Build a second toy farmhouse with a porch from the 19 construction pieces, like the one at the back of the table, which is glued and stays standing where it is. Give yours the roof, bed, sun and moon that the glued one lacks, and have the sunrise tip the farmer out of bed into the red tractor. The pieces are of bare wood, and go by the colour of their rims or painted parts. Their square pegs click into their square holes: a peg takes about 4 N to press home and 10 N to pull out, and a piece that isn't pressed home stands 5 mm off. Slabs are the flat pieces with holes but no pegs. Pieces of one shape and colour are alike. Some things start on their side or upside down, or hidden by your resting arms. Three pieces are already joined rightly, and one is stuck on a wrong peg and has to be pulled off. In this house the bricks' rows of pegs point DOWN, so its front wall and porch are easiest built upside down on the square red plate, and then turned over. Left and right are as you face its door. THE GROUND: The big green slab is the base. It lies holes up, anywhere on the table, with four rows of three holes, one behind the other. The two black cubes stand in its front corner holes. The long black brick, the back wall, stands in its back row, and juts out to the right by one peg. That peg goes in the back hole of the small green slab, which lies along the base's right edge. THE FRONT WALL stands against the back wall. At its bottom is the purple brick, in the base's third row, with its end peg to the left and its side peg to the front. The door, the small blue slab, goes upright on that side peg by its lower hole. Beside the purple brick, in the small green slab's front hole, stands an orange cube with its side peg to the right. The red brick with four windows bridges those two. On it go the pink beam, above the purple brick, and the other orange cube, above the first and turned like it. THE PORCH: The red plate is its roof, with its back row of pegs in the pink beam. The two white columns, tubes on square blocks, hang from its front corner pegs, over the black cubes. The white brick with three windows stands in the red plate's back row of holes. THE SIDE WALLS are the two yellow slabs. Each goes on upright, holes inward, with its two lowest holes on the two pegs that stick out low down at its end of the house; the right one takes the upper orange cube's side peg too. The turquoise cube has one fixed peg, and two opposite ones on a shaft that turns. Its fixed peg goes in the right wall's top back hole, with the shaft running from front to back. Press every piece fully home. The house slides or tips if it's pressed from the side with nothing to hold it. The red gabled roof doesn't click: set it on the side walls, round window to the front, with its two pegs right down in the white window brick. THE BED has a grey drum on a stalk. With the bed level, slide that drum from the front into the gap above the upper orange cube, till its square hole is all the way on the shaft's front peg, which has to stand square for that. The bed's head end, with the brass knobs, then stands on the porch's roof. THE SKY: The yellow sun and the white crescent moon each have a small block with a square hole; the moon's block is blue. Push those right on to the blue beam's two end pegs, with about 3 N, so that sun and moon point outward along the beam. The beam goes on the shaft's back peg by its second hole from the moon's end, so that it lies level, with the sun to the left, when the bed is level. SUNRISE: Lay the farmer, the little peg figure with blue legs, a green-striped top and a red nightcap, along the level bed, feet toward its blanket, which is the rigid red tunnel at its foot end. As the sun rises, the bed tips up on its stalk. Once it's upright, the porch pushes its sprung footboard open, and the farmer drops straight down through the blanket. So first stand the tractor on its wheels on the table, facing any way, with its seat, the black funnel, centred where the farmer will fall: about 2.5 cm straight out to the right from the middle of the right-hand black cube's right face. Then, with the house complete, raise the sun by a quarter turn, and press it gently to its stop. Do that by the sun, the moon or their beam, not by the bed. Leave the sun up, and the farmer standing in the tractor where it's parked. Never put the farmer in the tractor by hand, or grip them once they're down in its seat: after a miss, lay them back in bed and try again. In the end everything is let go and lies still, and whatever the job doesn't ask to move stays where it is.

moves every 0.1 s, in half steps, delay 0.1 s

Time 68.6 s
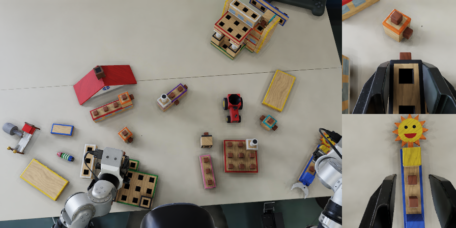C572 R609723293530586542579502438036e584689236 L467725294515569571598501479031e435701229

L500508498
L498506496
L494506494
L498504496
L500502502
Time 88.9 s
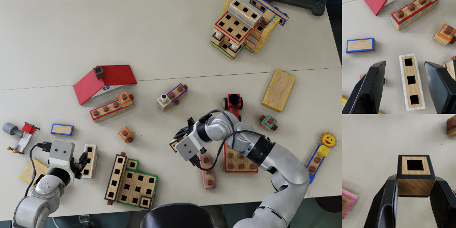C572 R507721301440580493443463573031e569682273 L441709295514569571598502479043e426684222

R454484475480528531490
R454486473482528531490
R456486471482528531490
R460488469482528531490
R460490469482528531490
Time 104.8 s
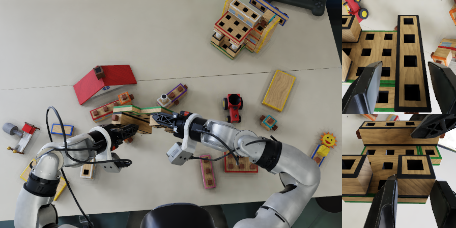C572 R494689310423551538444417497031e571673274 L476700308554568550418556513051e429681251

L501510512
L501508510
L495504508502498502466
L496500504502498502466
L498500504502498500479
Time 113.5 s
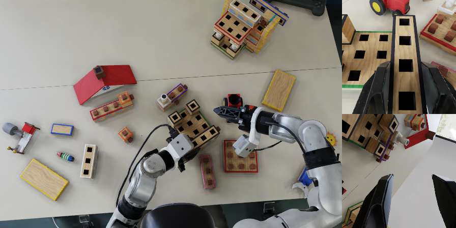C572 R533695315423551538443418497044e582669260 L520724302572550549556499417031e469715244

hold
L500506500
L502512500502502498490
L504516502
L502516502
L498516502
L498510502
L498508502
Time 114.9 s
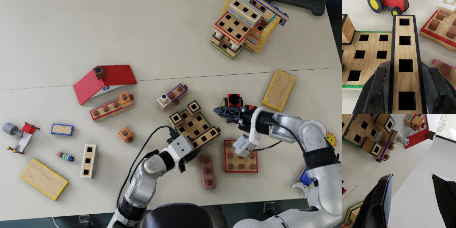C572 R533695315423551538443418497044e582669260 L520727302573548549556500417031e469716242

L498500502500500498514
L498500502500500498514
L498502500498500500510
L498508498
L498506498
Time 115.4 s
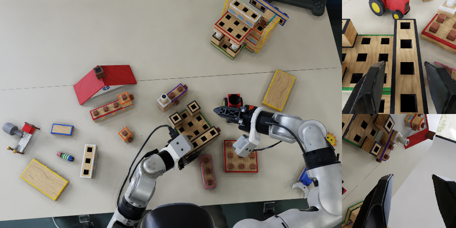C572 R533695315423551538443418497044e582669260 L520727303573548549556500417043e469716242

hold
hold
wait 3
L489494491
L479488484
L475480482
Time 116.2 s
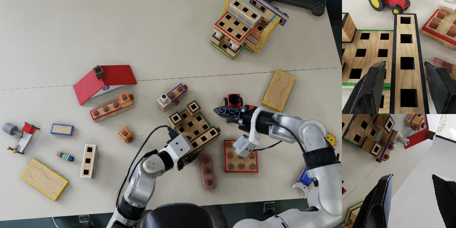C572 R533695315423551538443418497044e582669260 L519727301573549548555499417043e468716242

L485482491
L487486491
L487490491
L485488491
L485488491
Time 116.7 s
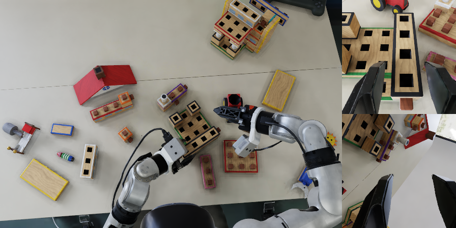C572 R533695315423551538443418497044e582669260 L515724299573549548555500417043e465716241

L487488489
L487490489
L488492493
L492494495
L496496498
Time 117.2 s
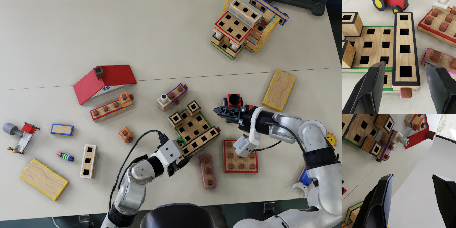C572 R533695315423551538443418497044e582669260 L513722298573548548555500417043e464716240

hold
hold
hold
hold
hold
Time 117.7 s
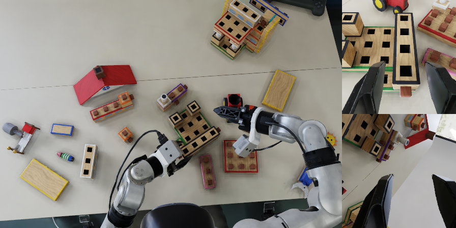C572 R533695315423551538443418497044e582668260 L513722298573548549556500417043e463716240

hold
hold
R507502488497496490500 L475484492
R514502475493494479500 L451470486
R516500469492492475500 L443460484
R511504461492492475508 L441458488
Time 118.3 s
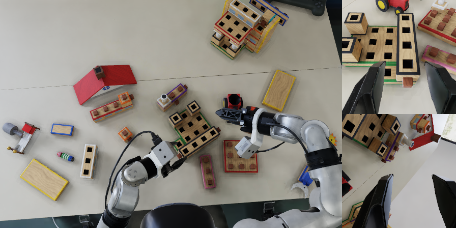C572 R535695313427558536437422497044e583667259 L508719296573548548555499417043e460715240

R505512456490490473508 L436454493
R503512456492490473505 L438456497
R497516456492490473500 L436454501
R498522452490490471500 L434452503
R495522454492492475500 L435454507
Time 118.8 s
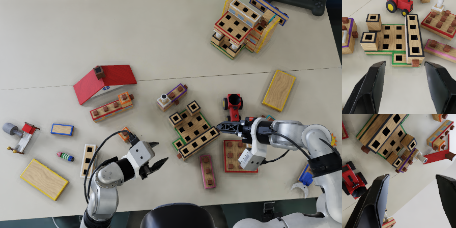C572 R537697304438574527423437497052e583662256 L495710294574548548555499416043e452712241

R494524451492492475500 L435454507
R492530449492492473500 L433454507
R492532451490492473500 L431456511
R490534451490492473500 L431456513
R490536451490492471500 L429454513
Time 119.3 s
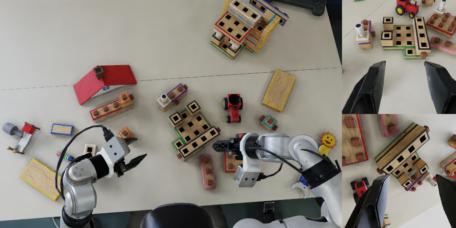C572 R535703293455587518411455495052e584661254 L481699295574548547554499416043e442705244

R489536453492494473500 L431454513500496500500e450452496
R488544449490492469500 L455470511e462462493
R486550445489490465500 L479482507
R489538459492492475500 L493492508500496494500
R495536466494494475500 L489496507
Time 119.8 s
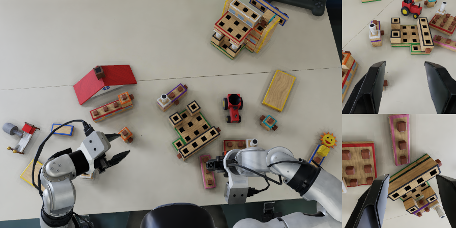C572 R532711283472596510404473491052e583663257 L473694296574548547554499416043e436699244

R498538472494496475500 L489496507
R494540471494494475500 L490496505e487488491
R499528482495496480500 L492498505e487486489
R501524486497496482500 L496498502
R503524490497496484500
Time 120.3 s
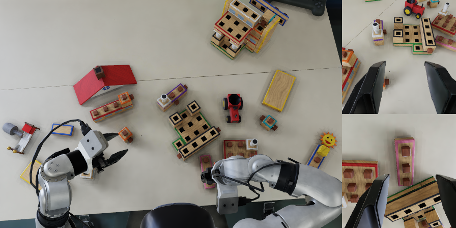C572 R530718276487599503401488489052e580669263 L472694296574547548555498417043e434698243

R501524490497496486500
R503520492497496486500
R503518492499496488500
R501518492499494488500e487498519
R501518492499494488500e484494521
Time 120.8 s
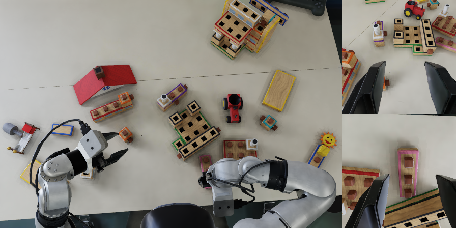C572 R530722275495600501401496487052e578672267 L472694296574547549556499417043e434698243

R500514494499496490500
R501512490496498496500
R500506496
hold
hold
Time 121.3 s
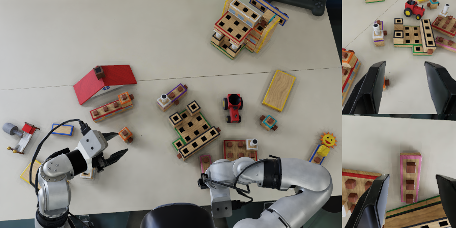C572 R530723274500600500401500486052e576672269 L472694296574547549556499417043e434698243

R500512500
R500522500502496498500
R498530500
R498532502
R500532502e494506506
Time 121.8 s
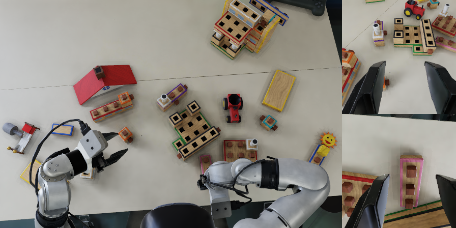C572 R530727274501600500401501484052e575673270 L472694296574547549556499417043e434698243

R502532502e496504506
R502522500
R500520500
R498518498
R498520498
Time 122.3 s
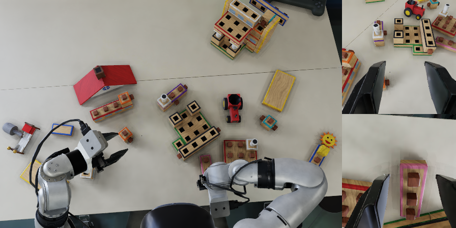C572 R531732274501600501401502485052e574675270 L472694296574547549556499417043e434698243

R500518498
R500520498
R500520498
R498514498
R500506498
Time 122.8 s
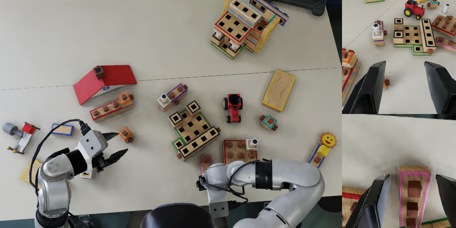C572 R531736274502600501401502485052e574677270 L472694296574547549556499417043e434698243

Re498494504
hold
hold
R498502496500498500466
R498500498500498500466
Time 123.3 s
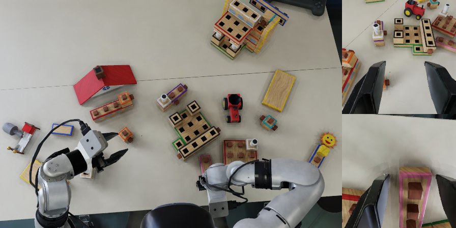C572 R531736274502600501401502485039e574676271 L472694296574547549556499417043e434698243

R500500498500498500479
R500500498500498500488
R500500500500500500488
R500500500500500500488
hold
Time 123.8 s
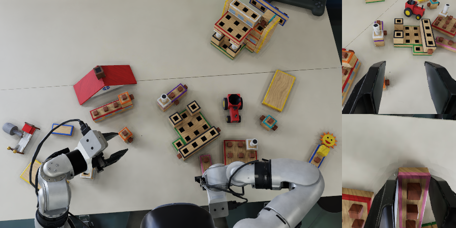C572 R531736274502600501401502484031e574675271 L472694296574547549556499417043e434697243

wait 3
R500480500 L477504518
R500460500 L451508535
R498452500 L445510538
R490450501502512502490 L454520549
R482450501500522502490 L466528560
R480450505500528502490 L469530564e498480528
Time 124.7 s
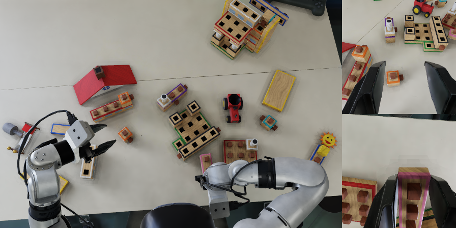C572 R530729274501600501401501487031e574672271 L463696304574547549556498417043e433695244

R475452506500530500490 L475536566e501480534
R471454506500532500490e474472526 L479536569
R469458506502532502490e470466528 L487532567
R471464506500534500490 L481538567
R468472502496534500490 L481540567
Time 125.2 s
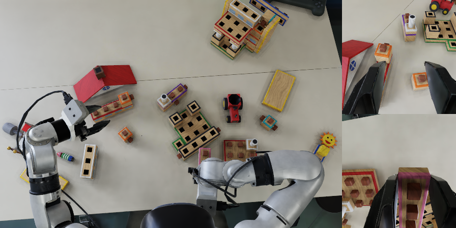C572 R523718275501600502401500511031e568666277 L457704320574546549556498417043e435691253

R465472507498532500490 L481540563
R457468515500538500490e446470530 L487528537
R447466518502544502490e432462531 L495516514
R439474518500550500490 L504502502
R437484517498552500490 L510492503504506502500e494488502
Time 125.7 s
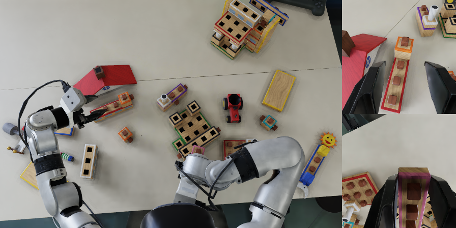C572 R514712276502600501405501532031e557662282 L454710328573548549557497418043e439688262

R430486521500552502490 L510492503504506502500e494488502
R426486525504552504490e415482510 L508490503
R424492524504552504490e416486502 L508494503
R426500527502552502490 L502494502
R428512525500552502490 L502494502
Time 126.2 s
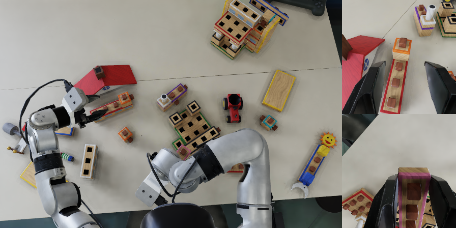C572 R499711278503600500421502561031e538660285 L455710328574548548555498417043e438687262

R428512529504554504490 L502496502
R430520527504552504490
R434524529504552504490
R436532527502552504490
R438538527504550504490
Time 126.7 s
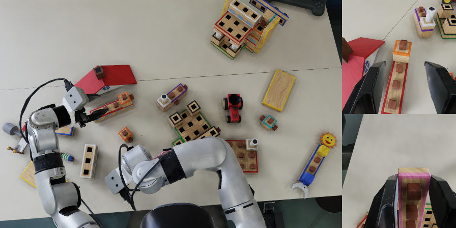C572 R482718281503600499449503586031e520667281 L455709328574548548555499416043e438687262

R448542526504548504490
R460538527504544504490 Le492492495
R470532522504536504490 Le492490495
R478528520504530502490
R485524515504522502490e478508478
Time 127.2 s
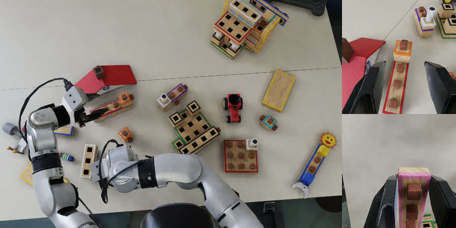C572 R474727284502600499476501597031e510674274 L456709328574548548555499416043e437686262

R489520511502518502490e483504483
R493516508500514502490
R492514505502510500490
R494514506502510500490
R494514504500510502490
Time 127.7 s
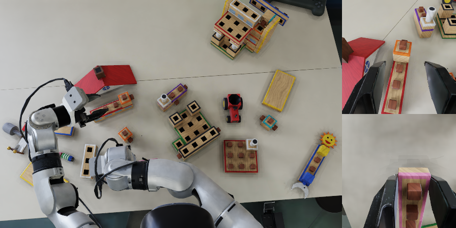C572 R472731285502600500486500599031e506676270 L455709328574548548555499416043e437686262

R494514506500510502490
R495508508502508500490
R499502510
R500498506
R500498506
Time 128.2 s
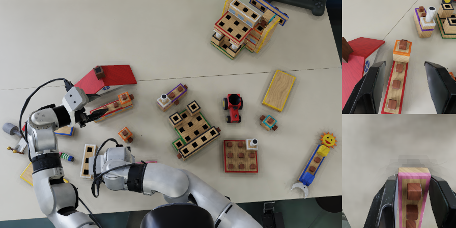C572 R471733285501600499491501600031e504677267 L455709328574548548555499416043e437686262

R500498506
R500496506
R500496504
hold
hold
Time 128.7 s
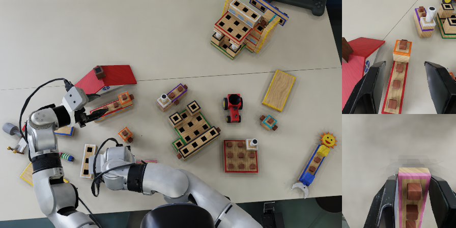C572 R471733286501600500491500600031e504677267 L455709328574548548555499416043e437686262

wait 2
R502506504
R502512506498502500490
R503516508
R504514504
R504512502
R502512498
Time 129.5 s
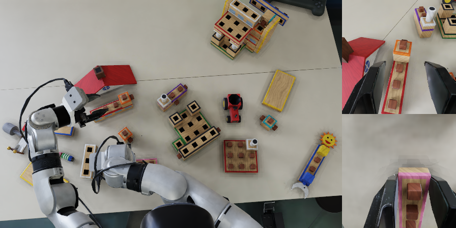C572 R471735287501600501492499600031e503677266 L455709328574548548555499416043e437686262

R502510498
R502508496
R504506498
R504506498
R504504498
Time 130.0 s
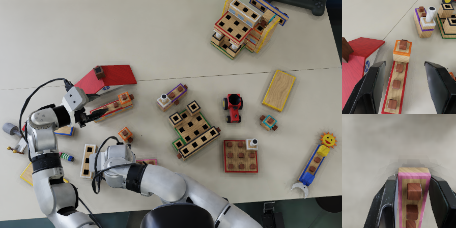C572 R471735287500600500492500600031e503677265 L455709328574548548555499416043e437686262

R504504498
R502504500
hold
hold
hold
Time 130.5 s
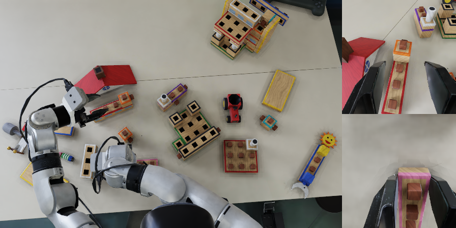C572 R471736287501600500493500600031e503678265 L455709328574548548555499416043e437686262

hold
R500500498498500500514
R500500498498500500514
R500500500500500500511
hold
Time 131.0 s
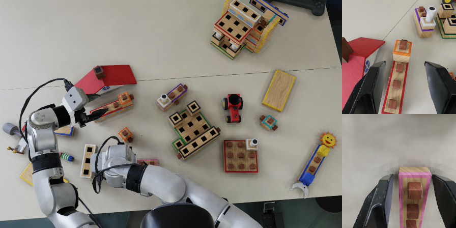C572 R471736287501600499492501600044e503677265 L455709328574548548555499416043e437686262

hold
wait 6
R500480500
R500460500
R500444500
R495444490
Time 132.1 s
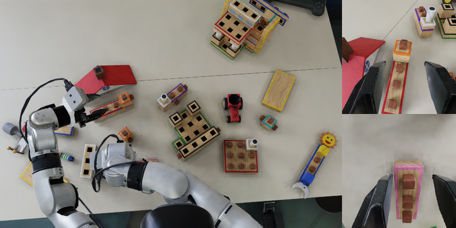C572 R472730288501600502492498600044e506675269 L455709328574548548555499416043e437686262

R509450515501512510500
R523456538505522518500
R522472532505518518500
R522474524507516519500
R531472536510518521500
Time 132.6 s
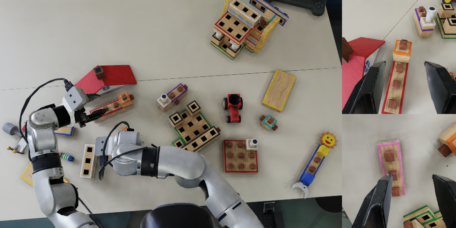C572 R476723294495600505502495600044e513672277 L455709328574548548555499416043e437686262

R534472535507520521500
R531476514500514522500
R537476521506516525500
R540478525506516525500
R539478521506514525500 L496490496498488500500
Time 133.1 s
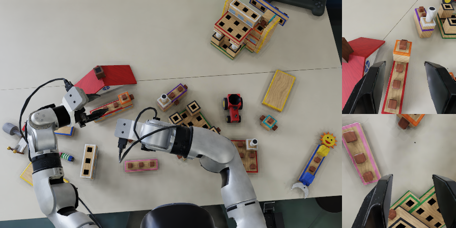C572 R489719305484597517522487597044e530671284 L455709328574548548555499416043e436686260

R544472529508516525500 L493480491498476500500
R550472532508518525500 L495474488498472498500e466498449
R548472528510518525500 L507470490500472498539e471496456
R552472530512518525500e585498488 L509474489500472498539
R550472530512518525500e583488484 L515482487498474496525
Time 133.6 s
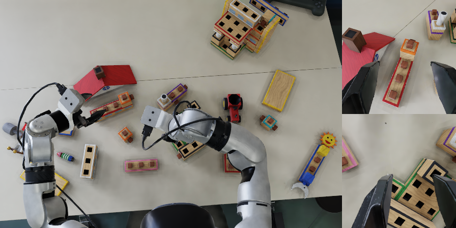C572 R501716312476593526536484592044e546674285 L453706326563550560570499428067e432686254

R552476526514518527500 L511480489500470498506
R547482517512516529500 L513480491500468498500
R549476520514518525500 L513484491500472498500
R547468521516520527500 L515490489500468498500
R553470520518522529500e572498449 L517496489500464500500
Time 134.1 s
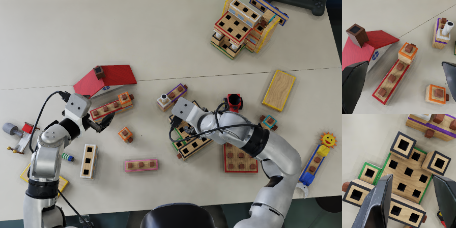C572 R516715316468587537552484584044e564674279 L456703324548550572584498445082e431689249

R541470517516518525500e557494456 L515496489500472500500
R535468511518518527500 L517502489498470500500
R538474501518522531500 L517510491498462500500
R552468496524530534500 L529518490496456500500
R537458491527530536500 L525516492498454504500
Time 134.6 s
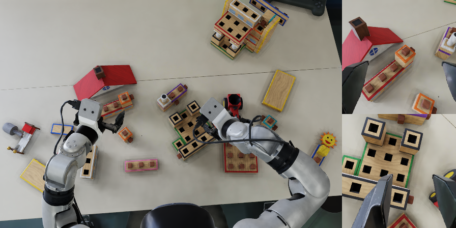C572 R530715317464578551569486571044e577675267 L461704323529550581595496468082e438698251

R514460497522518526500 L525524494496456504500e584550524
R497460508517508515500 L522530496496456506500e575540510
R491468513511502509500 L520534499496454504500
R497480508506502504500 L532538502498458502500
R499482510506502504500 L520540507498458504500
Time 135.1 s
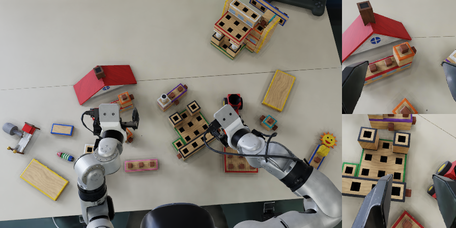C572 R533712315460569561577489563044e583674258 L469709323498552585600496505082e457708256

R501484508 L511538509498462506500
R502486506 L509536509496470504500e529510494
R502492504 L508532507498476502500e519506493
L508528505498482502500
L508526503498484502500
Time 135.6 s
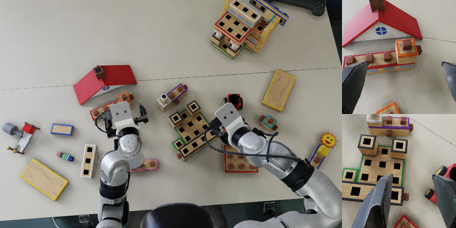C572 R533709316460567563578488562044e583674258 L469715326477553582596498528082e465711255

L508524503498486502500
L508522503498486502500
L508522503498488502500
L506516502498492502500
L510508501
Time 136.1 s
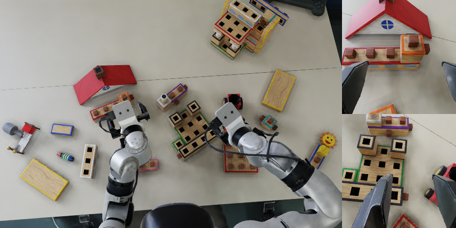C572 R533709316460567563578488562044e583674258 L468719327468554578592499539082e467711255

L510502499
L512500499
L512500499
L512500499
L510500499
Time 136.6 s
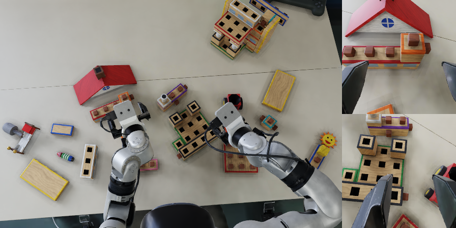C572 R533709316460567563578488562044e583674258 L469719327468554578592499539082e468711255

L504500498
hold
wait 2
L497514512
L494524524
L494526522
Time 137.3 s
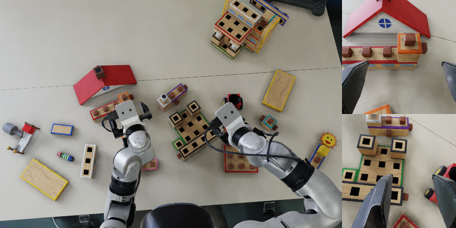C572 R533709316460567563578488562044e583674258 L470720328468554578592499538082e468711255

L490518523
L488514523
L489510519
L491508515
L491506515
